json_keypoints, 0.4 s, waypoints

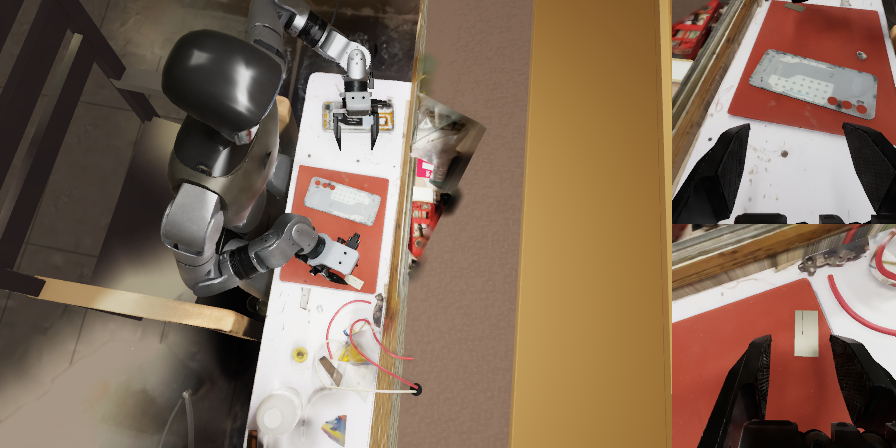R 237 -83 35, 68 -10 -73, -16 -99 -2, 38. L 164 172 74, 29 -79 -53, -94 -35 1, 62. Camera 268 -267 1024, -9 26 -96, 94 33 0
{"right": {"points": [155.7, -71.3, 121.8, 242.0, -54.3, 35.2, 232.9, -111.3, 34.2]}, "left": {"points": [129.1, 266.9, 137.9, 125.6, 157.0, 74.6, 202.8, 186.1, 73.5]}}

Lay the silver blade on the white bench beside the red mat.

{"right": {"points": [156.8, -73.0, 95.3, 243.8, -62.3, 8.8, 233.0, -117.4, 9.2]}, "left": {"points": [129.1, 267.0, 137.8, 125.0, 156.8, 74.6, 203.3, 186.3, 73.4]}}
